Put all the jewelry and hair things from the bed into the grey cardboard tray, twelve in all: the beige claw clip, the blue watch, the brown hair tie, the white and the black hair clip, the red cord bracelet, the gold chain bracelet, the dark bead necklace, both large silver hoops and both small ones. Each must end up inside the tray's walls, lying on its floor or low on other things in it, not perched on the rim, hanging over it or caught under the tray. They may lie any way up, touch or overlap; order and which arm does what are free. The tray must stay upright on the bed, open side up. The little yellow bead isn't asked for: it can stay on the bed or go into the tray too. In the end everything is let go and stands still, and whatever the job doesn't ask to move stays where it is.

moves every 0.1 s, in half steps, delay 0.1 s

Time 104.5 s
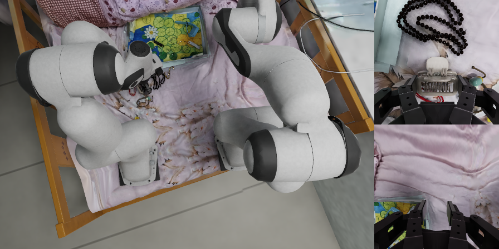C581 R545738367499600500511500401034e555633255 L445797338486599490555499417059e437635297

L498496498500500500460
L498496498
L498496498
L498496498
L498496498
hold
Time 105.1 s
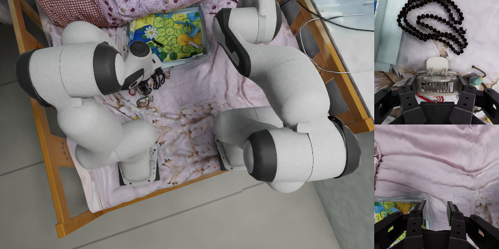C581 R545738367499600500511500401034e555633255 L444797338486598490555500417059e438635296

hold
hold
hold
L501480504
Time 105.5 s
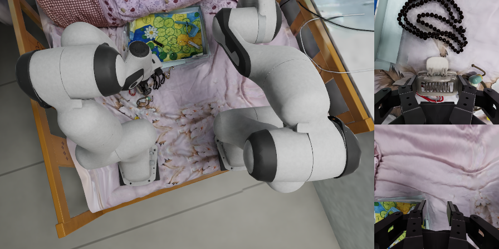C581 R545738367499600500511500401034e555633255 L444797338486598490555500417059e438635295

L503460507
L502436535502506502490
L499420561501512504490
L496428581503514507490
